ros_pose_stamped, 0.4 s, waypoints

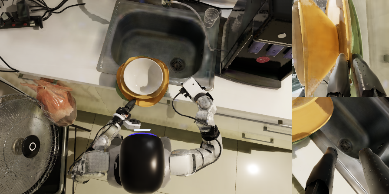R 342 -201 86, 82 30 -48, 50 -78 37, 26. L 269 30 27, 80 -56 -23, -18 14 -97, 6. Camera -27 -15 950, 33 -1 -94, 0 -100 1
right_pose: {position: {x: 0.3422, y: -0.2012, z: 0.0863}, orientation: {x: 0.796, y: 0.328, z: 0.508, w: 0.021}}
right_gripper: {position: 0.0263}
left_pose: {position: {x: 0.2688, y: 0.0302, z: 0.0271}, orientation: {x: -0.359, y: 0.696, z: -0.550, w: 0.288}}
left_gripper: {position: 0.0059}

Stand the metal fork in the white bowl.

right_pose: {position: {x: 0.3424, y: -0.2013, z: 0.0864}, orientation: {x: 0.796, y: 0.328, z: 0.508, w: 0.021}}
right_gripper: {position: 0.0255}
left_pose: {position: {x: 0.2761, y: 0.0595, z: 0.0623}, orientation: {x: -0.372, y: 0.684, z: -0.567, w: 0.269}}
left_gripper: {position: 0.0000}
